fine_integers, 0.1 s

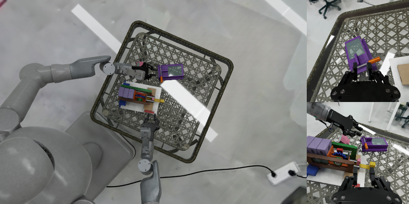R 450 -141 162, 74 59 -34, 65 -74 13, 25. L 625 20 107, 64 -63 -44, -77 -53 -35, 20. Camera 414 -191 1491, 7 7 -99, 71 -70 0
44964,-14074,16199,-21552,-9303,-15944,2485,62468,1961,10728,20879,-13956,15293,2005

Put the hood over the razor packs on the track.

44541,-14370,16243,-22209,-7131,-15826,2530,63462,1859,9847,21866,-11856,14690,1886
